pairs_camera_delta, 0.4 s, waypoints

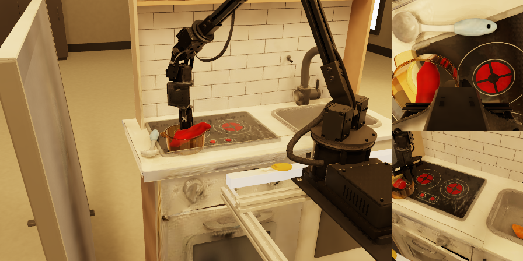R -22 -10 857, 2 95 32, 2 -32 95, 4. Camera 442, 1 -92 -40

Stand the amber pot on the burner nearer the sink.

position x=+67 y=-49 z=+60 rotation rx=+1.4 ry=+0.2 rz=+0.7 grip=-4
